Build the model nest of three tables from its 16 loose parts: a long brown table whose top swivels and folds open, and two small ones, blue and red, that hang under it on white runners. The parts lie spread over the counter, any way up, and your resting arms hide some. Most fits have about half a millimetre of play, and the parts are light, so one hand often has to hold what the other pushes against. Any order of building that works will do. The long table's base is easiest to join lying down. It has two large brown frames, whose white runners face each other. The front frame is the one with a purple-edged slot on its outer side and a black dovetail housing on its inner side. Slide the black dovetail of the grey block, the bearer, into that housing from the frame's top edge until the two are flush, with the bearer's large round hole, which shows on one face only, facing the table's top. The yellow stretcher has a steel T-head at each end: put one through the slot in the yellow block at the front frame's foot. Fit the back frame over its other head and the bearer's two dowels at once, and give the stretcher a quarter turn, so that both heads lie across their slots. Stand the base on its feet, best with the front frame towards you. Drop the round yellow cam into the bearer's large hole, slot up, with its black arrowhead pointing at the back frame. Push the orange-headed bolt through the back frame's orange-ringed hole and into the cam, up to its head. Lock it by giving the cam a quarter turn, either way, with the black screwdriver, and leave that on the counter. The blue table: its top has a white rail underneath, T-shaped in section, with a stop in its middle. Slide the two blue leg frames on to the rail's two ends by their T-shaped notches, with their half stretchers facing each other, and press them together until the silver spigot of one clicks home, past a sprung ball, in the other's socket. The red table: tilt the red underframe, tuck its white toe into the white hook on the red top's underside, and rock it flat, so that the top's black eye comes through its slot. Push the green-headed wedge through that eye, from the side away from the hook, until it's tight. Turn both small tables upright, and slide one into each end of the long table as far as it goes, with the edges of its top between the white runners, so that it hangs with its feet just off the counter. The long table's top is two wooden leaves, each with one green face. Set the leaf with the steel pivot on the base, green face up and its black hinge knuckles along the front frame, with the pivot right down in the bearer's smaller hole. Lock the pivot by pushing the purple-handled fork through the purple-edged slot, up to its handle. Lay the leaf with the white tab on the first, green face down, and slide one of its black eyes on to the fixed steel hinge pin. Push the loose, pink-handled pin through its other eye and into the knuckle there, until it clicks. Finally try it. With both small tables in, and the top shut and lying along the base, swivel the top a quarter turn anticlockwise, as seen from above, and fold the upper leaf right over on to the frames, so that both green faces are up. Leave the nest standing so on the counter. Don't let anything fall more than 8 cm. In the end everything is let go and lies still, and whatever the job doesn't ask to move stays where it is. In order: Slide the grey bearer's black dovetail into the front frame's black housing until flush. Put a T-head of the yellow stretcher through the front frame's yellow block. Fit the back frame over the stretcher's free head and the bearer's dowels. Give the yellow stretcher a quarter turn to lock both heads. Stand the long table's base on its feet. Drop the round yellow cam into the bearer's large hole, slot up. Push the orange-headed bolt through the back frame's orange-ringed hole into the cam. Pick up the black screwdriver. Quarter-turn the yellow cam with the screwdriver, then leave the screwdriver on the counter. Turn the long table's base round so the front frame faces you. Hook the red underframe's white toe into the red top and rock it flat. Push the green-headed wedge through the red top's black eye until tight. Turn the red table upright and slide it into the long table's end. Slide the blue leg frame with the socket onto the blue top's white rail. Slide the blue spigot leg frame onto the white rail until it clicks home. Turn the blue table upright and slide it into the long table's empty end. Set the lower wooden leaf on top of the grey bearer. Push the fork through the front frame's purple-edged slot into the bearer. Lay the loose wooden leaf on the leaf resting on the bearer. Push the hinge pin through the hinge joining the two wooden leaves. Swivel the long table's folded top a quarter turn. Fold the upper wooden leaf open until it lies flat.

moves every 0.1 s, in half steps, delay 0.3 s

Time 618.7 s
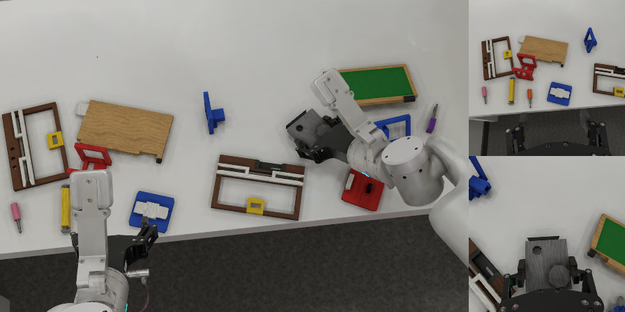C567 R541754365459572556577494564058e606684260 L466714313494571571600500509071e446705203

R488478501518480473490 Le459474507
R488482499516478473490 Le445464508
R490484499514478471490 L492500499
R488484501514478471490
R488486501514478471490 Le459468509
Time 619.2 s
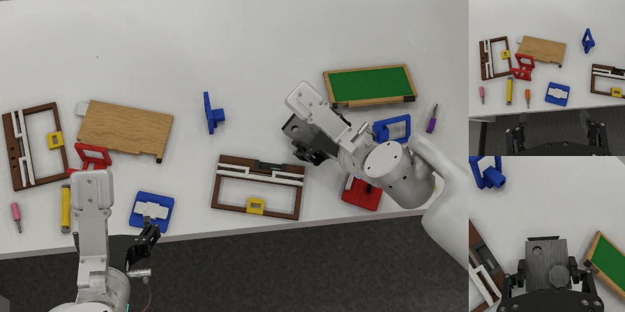C567 R539751364465573559561470573058e608681262 L466714314494570571600500509071e439701203

R486486499514480473490 Le451462510
R484486499512478473490 L494500500
R484488499512478471490
R486486501512478471490
R484488499510478471490 Le467470509
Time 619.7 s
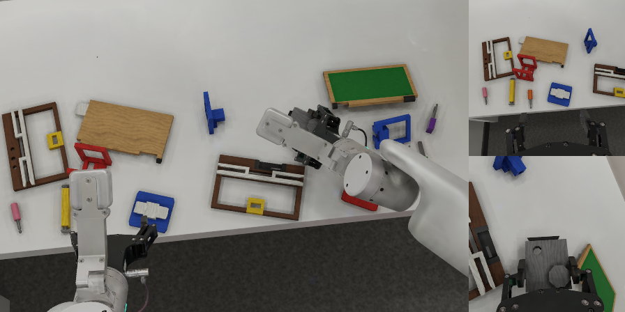C567 R537749363473574562536448578058e607676265 L466713314493570571600501509071e432696204

R486488501510478471490 Le467468509
R484488501510478471490
R486490501510478471490
R486490499510478471490
R486490499509478469490
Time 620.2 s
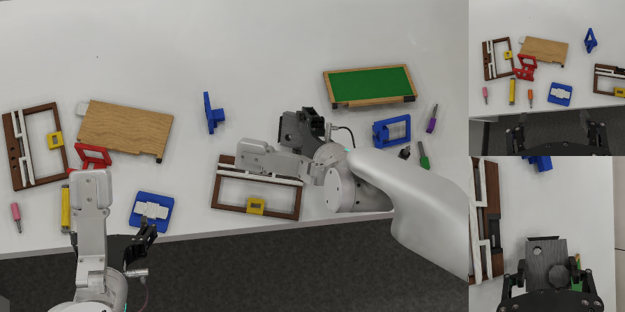C567 R534749362481574564504435576058e604670270 L466714314493570571600501509071e428692205

R486490501509478469490 Le481480507
R486488503509478469490e473480512 Le481480507
R488490501507480468490
R486492499506480470490
R488490503506478470490
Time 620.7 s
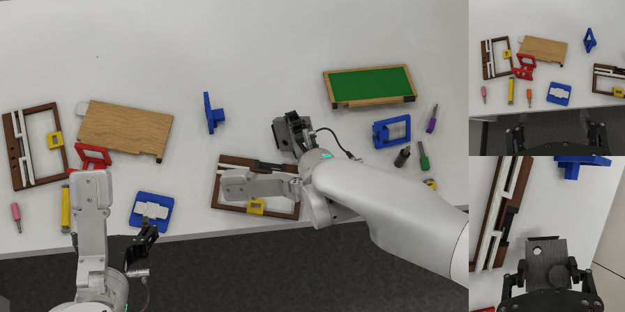C567 R532748361488574566470434569058e598665273 L466714313494571571600500509071e426691205

R488492503507478468490
R488492503505478468490
R484494501505478468490
R486490503505480468490
R484494501503478468490 Le492490505
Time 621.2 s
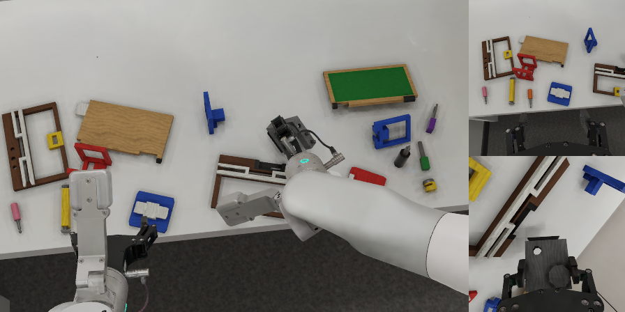C567 R530749360497573568440444558058e590660276 L466714313494571571600500509071e425690206

R484492503503478468490 Le492490505
R488494501503478468490
R486494501502480472490e472500498 L519522514498512500460
R488496501502484474490e478506496 L536544527498524500460
R490502497499488482490 L532544525498522500460
